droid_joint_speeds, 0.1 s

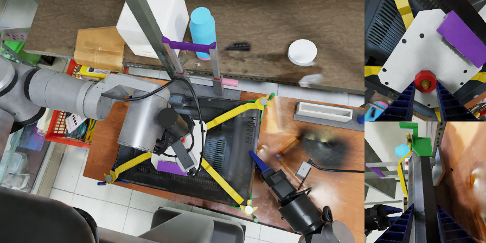R joints 7 -20 -10 -57 -129 76 -133, 282 -215 81, 75 66 -8, -6 -6 -100, 40. L joints -85 32 -80 -107 74 81 135, 287 -1 168, 1 -2 -100, -63 78 -2, 38. Camera 179 -173 854, 22 23 -95, 18 -96 -20

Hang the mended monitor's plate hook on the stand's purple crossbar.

[0.00, 0.00, 0.00, 0.00, 0.00, 0.00, 0.00, 1.00, -0.04, 0.00, 0.00, -0.03, 0.00, 0.04, -0.08, 0.51]
